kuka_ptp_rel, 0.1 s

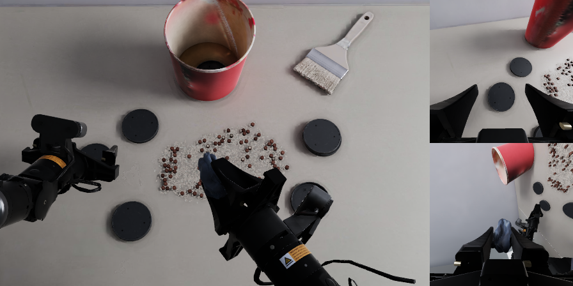R joints 82 73 -30 67 -52 71, 199 -8 275, 81 58 -13, -37 32 -87, 33. L joints -12 94 -25 1 -20 -1, 328 229 69, 70 -15 -70, -21 -98 0, 93. Camera -2 -8 850, 40 1 -92, 0 -100 -1

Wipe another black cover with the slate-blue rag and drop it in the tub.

R: GRIP(0.0)
L: PTP_REL {A1 0.06, A2 0.08, A3 0.04, A4 0.12, A5 -0.11, A6 -0.07}
L: GRIP(93.6)
